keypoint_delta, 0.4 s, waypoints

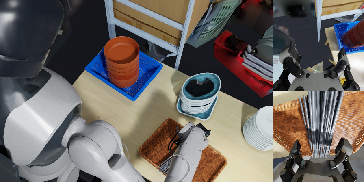R 224 1208 337, 5 100 6, 65 1 -76, 121. L -386 1012 930, 60 56 57, 70 -2 -71, 121. Camera 1277, 0 88 48, 100 0 0

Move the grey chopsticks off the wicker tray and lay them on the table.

R500501499548502443455499552
